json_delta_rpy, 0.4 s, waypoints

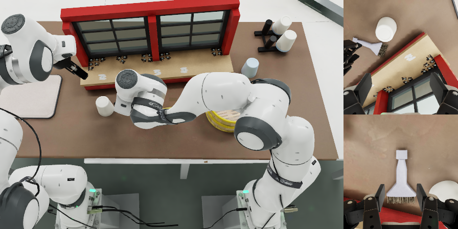R 370 170 73, 21 11 -97, -46 89 0, 52. L 407 349 276, 21 -15 -97, 59 81 0, 87. Camera -175 -22 1135, 42 1 -91, 0 -100 -1

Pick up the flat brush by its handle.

{"right": {"position": {"x": 13.0, "y": 6.2, "z": -58.4}, "rotation": {"roll": 0.0, "pitch": 0.0, "yaw": -0.1}, "grip": 0.59}, "left": {"position": {"x": -0.1, "y": 0.2, "z": 0.0}}}
